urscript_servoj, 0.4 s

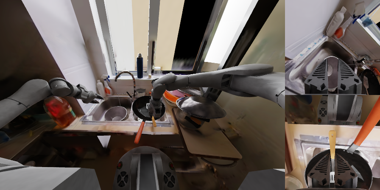R joints 19 -36 -105 -102 -23 23 69, 357 -59 194, 19 1 -98, -7 100 0, 17. L joints 63 71 -1 -96 -135 40 47, 471 424 285, 65 -12 -75, 42 -77 48, 44. Base. Camera -116 27 729, 84 1 -55, 1 -100 0
servoj([0.3341, -0.6276, -1.8261, -1.7815, -0.3976, 0.3943, 1.2072]) # right
rq_move(219) # right
servoj([1.1017, 1.2466, -0.0126, -1.6752, -2.3630, 0.6916, 0.8216]) # left
rq_move(162) # left
set_base([0.000, 0.000, 0.0000])

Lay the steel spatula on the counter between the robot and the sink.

servoj([0.3466, -0.6503, -1.8271, -1.8314, -0.4053, 0.3837, 1.2095]) # right
rq_move(248) # right
set_base([0.000, 0.000, 0.0005])
